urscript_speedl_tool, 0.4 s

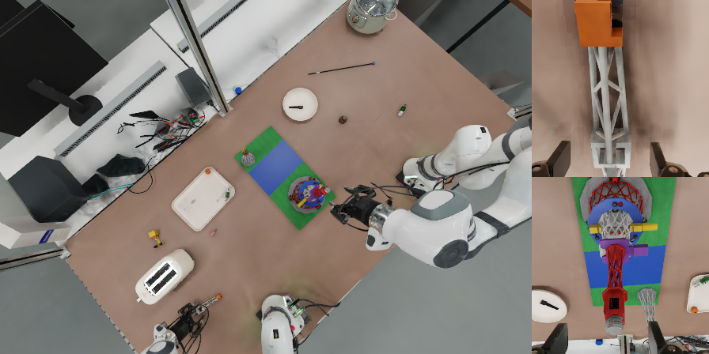R 245 739 35, -33 87 37, -74 0 -67, 68. L -335 1162 -514, 42 87 26, -54 0 84, 66. Camera 1181, 0 99 14, 100 0 0

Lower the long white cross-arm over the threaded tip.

speedl(in_tool([0.000, 0.000, 0.000, 0.00, 0.00, 0.00]), a=5) # right
rq_move(50) # right
speedl(in_tool([0.000, 0.001, -0.001, 0.00, 0.00, 0.00]), a=5) # left
rq_move(56) # left
